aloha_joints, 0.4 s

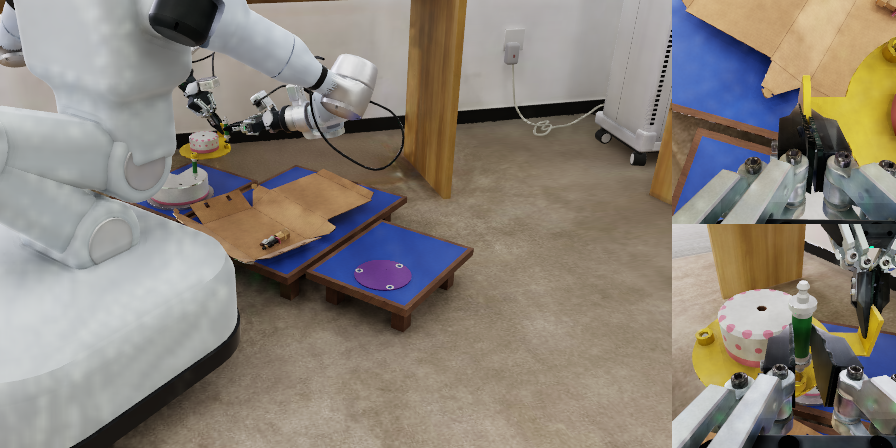R joints -2 65 -58 63 52 18 -59, 424 133 348, -25 94 -25, 97 25 0, 11. L joints 29 -33 9 -89 -18 22 63, 475 206 310, 16 -59 -79, -96 -26 0, 4. Camera -823 -1100 959, 73 51 -46, 58 -82 0
[0.503, -0.578, 0.156, -1.554, -0.316, 0.380, 1.108, 0.04, -0.041, 1.137, -1.007, 1.107, 0.915, 0.317, -1.028, 0.11]

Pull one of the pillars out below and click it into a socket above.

[0.503, -0.578, 0.156, -1.554, -0.316, 0.380, 1.108, 0.00, -0.049, 1.146, -1.010, 1.090, 0.911, 0.329, -1.029, 0.00]
